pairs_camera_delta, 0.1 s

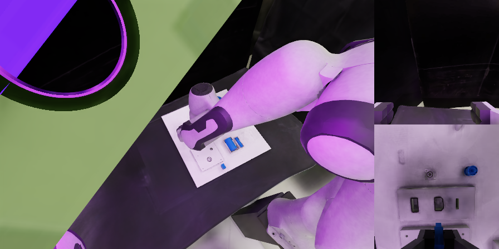R 59 48 817, 5 57 82, 91 -36 20, 8. L -303 43 337, -48 -37 79, 83 -48 28, 78. Camera 813, 0 -46 -89

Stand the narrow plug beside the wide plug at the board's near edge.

R: position x=+80 y=+45 z=-35 rotation rx=+0.6 ry=-0.3 rz=-0.9 grip=-7 | L: position x=+0 y=+0 z=+0 rotation rx=+0.1 ry=+0.0 rz=+0.0
